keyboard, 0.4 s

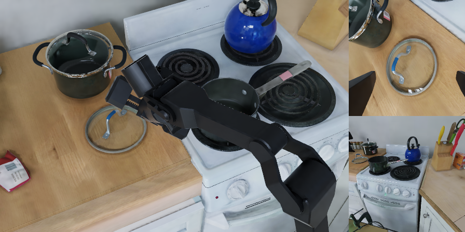R -71 754 648, -28 72 63, 85 49 -18, 86. Camera 918, 0 77 64, 100 0 0

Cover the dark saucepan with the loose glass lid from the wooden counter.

> a52 f42 w26 k6 e10 j9
